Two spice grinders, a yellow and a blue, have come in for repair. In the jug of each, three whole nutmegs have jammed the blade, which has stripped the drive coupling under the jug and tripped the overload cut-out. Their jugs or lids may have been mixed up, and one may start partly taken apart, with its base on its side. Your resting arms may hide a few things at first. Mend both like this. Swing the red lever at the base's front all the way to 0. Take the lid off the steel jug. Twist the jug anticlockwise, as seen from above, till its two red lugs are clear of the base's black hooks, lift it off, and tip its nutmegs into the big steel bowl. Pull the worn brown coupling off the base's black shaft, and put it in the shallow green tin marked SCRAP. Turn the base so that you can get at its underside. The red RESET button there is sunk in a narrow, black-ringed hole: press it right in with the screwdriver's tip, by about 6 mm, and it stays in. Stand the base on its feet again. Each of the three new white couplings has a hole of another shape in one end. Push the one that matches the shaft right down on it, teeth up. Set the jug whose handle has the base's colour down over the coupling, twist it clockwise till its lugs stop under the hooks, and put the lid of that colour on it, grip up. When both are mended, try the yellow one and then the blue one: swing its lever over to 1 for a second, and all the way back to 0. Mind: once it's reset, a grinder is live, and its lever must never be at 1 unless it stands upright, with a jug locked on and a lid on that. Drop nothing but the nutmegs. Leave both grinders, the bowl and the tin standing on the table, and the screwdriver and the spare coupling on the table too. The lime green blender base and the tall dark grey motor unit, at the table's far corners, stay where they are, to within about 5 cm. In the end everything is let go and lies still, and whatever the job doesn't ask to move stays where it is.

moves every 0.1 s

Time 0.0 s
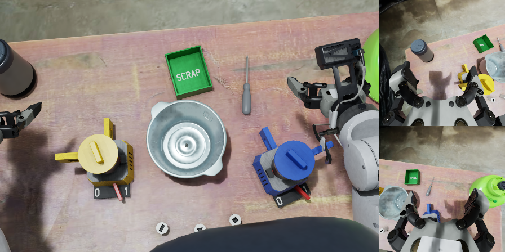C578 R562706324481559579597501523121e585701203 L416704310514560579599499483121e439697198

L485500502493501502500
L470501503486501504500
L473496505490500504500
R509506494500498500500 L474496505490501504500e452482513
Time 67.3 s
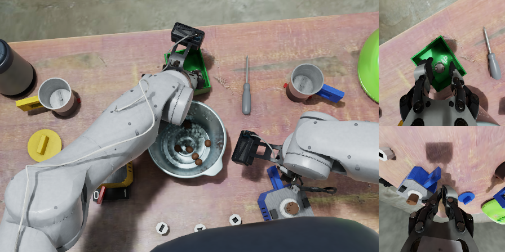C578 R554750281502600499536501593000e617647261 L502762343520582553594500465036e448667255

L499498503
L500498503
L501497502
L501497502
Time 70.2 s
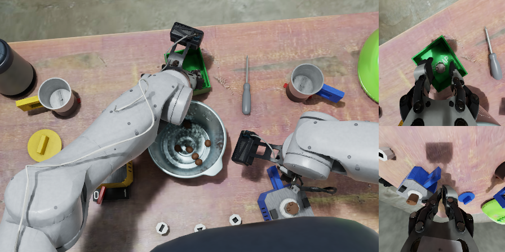C578 R554750281502600499536501593000e617647261 L502762343520582553594500465036e448666256

L501497503
L500482501
L498468499
L499467503
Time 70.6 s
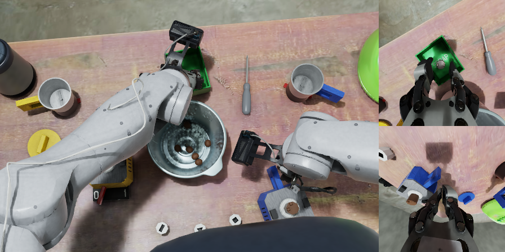C578 R554750281502600499536501593000e617647261 L501756341519583553594501465036e442664256

L487476501498497499500
L474481497495495500500
L476486501497496500500
L477490502497496500500
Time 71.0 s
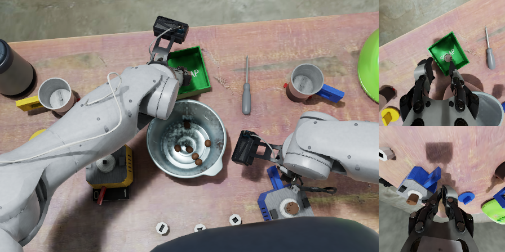C578 R554750281502600499536501593000e617647261 L494751340517585550595499469036e434661257

L471495497494495500500
L464495499494494500500e479498495
R501492496 L464494499494494500500e480498494
R501484493500502500500 L466496496493494500500
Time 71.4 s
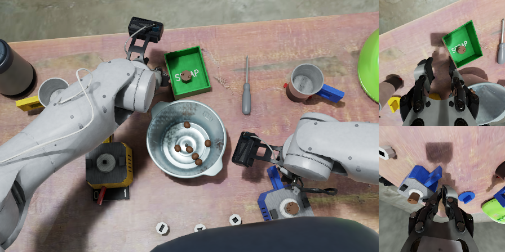C578 R554748280502600498536501593000e618646260 L480751336513590541597496477036e426659255

R500480493 L466497496493495500500
R500480493500502500500 L466495496494495500500
R501481491500502500500 L465494495494494501500
R501483491 L467495494494494501500
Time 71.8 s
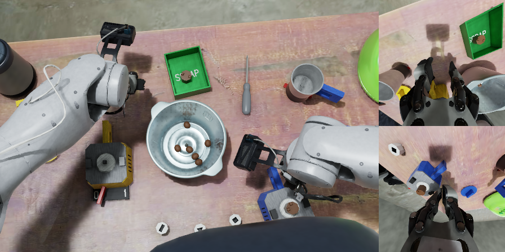C578 R554741276503600498538501592000e621643258 L466751331510594531599495484036e419657252

R501487488501502501519 L469495491494494501506
R500491485501503501519 L468494488494493501506
R501493484500502500516 L470494487494494501500e483499490
R501496479500502500526 L476495481494494502500e483500489
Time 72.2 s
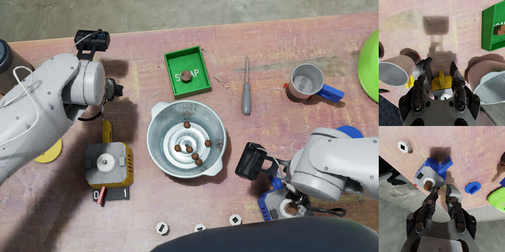C578 R554737271502600499541500591022e623642256 L454750324505597523600496493041e412656249

R502498477500502500524 L483497475493493502500
R502500478499501500515 L490498477494494501500
R502501483499501500508 L497497483496496501500
R501501486499501500505 L502498484497497501500
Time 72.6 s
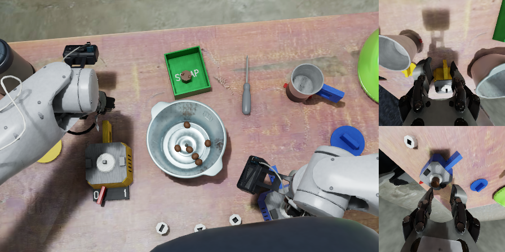C578 R555737264502600499542500591043e625643254 L450750315501599515600498501041e408655246

R501500488 L505498485497498500500
R501500490 L503499488498498500500
R502501491500501500500 L502498491498498501500
R502501492 L502498493
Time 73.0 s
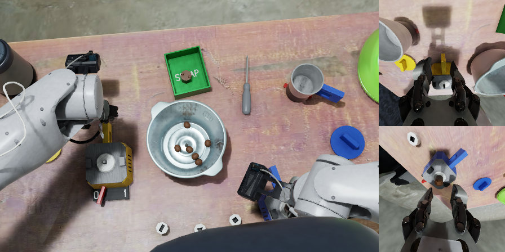C578 R555737261502600499543500590045e626643253 L452750310500599511600499504041e407655245

R501501493 L503498495499499500500
R501500494e499496502 L502498496499498500500
R501500494e499496502 L502499495
R500499496 L502499495499499500500
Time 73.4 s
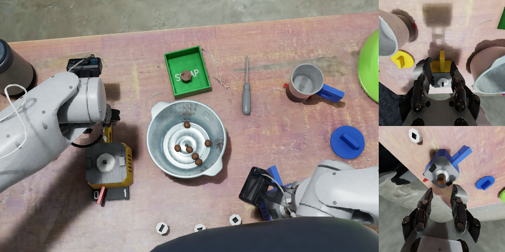C578 R556737259502600498544501590045e626642253 L453750308500600510600500505041e407656245

R499500498 L501498497
hold
L500498501
L500499502
L500499502
L500499502
L500498502
L500498502
L500499502
L500499502
L500498502
L501498501
L501498501
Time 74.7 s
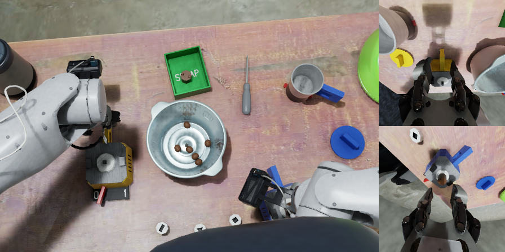C578 R555737258502600498543501590045e626642253 L453750307500600509600500506041e406655244

L500499502
L500499502
L500499502
L500498502
L500498502
R500510500 L500499502
R501518499 L501499502
R502518498 L500498502
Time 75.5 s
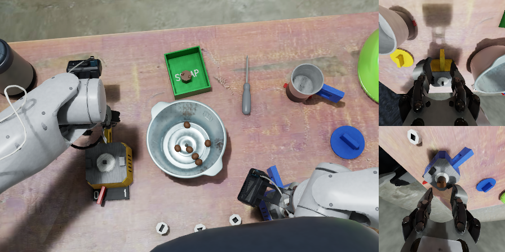C578 R555741259501600499543500590045e625643254 L453750307500600509600500506041e406656244

R502515497 L501498501
R501513499 L501498501
R501512498 L500499502
R501508499 L499499502
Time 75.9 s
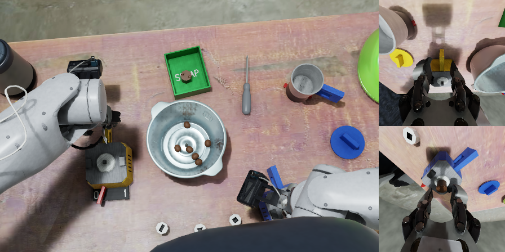C578 R555746258501600499543500590045e624645254 L453750307500600509600500506041e406656244

R501507499 L500499502
R501508499 L500498502
R501509498 L500498502
R501509498 L500499502
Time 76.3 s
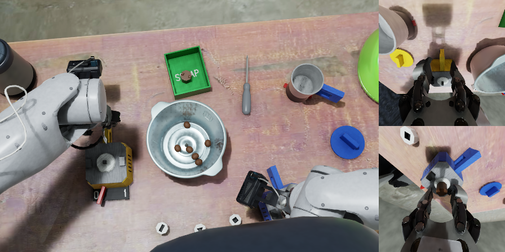C578 R555748258501600499543500590045e623646255 L453750307500600509600500506041e406656244

R501507499 L500499502
R501504499500501499460 L500498502
R501502499500501500460 L500498501
R501502499499500500467 L501498501
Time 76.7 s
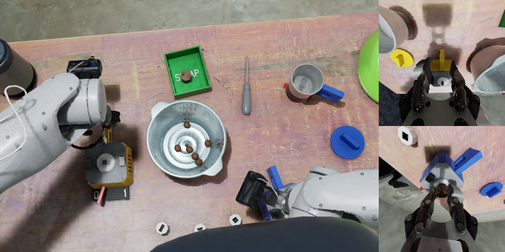C578 R555749259502600499544500590027e623647255 L453750307500600509600500506041e406655244

R501502499499500500473 L500499502
R501501499499501500474 L500499502
R501501499500501500474 L500499502
R501502499 L501498502
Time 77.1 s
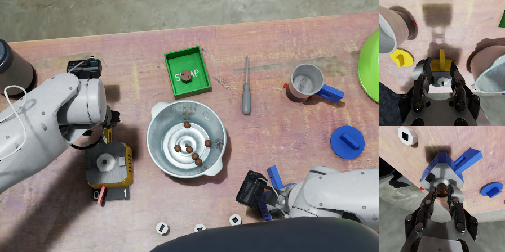C578 R555749259502600499544500590027e623647255 L453750307500600509600500506041e406655244

R501502499 L501498502
R501501499 L501499502
R501501499 L501499502
R501502499 L500498502
R501502499 L500498501
R501501499 L501498501
R501501499 L500499502
